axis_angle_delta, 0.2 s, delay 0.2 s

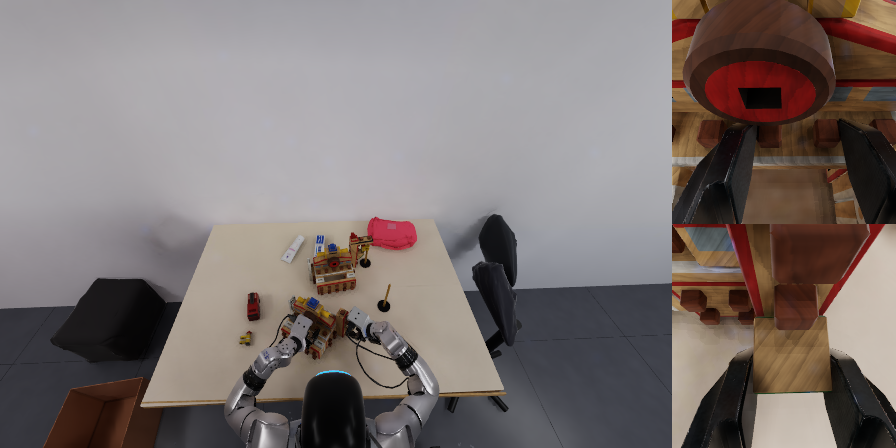R 325 -58 77, 35 62 -71, 87 -49 0, 31. L 322 76 94, 74 -43 -51, -50 -86 0, 45. Camera -61 -8 1004, 70 1 -72, 2 -100 1

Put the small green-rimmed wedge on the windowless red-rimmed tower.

right position: 0.2 1.3 0.8; rotation: 0.79 -0.32 0.53 2.8; gripper: 0.0
left position: -1.4 -1.6 -0.6; rotation: -0.39 0.52 -0.76 5.6; gripper: 0.0
